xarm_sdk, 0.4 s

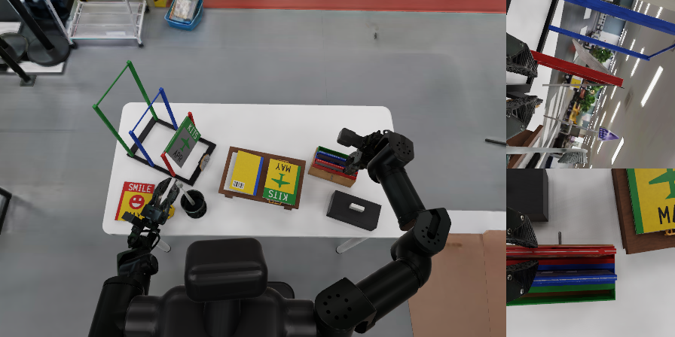R 524 -409 135, 7 21 -97, 95 -32 0, 17. L 465 243 97, 92 -39 9, -40 -86 31, 24. Camera 35 -48 1315, 37 -1 -93, 2 -100 2
right.set_servo_cartesian([524.2, -409.3, 135.3, -179.9, -13.0, 71.3])
right.set_gripper_position(153)
left.set_servo_cartesian([465.3, 243.2, 97.0, 74.2, -71.2, 82.1])
left.set_gripper_position(220)

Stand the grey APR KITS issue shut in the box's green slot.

right.set_servo_cartesian([524.1, -407.9, 135.2, -179.9, -12.9, 71.3])
right.set_gripper_position(162)
left.set_servo_cartesian([471.7, 240.2, 97.1, 74.3, -71.2, 82.0])
left.set_gripper_position(212)
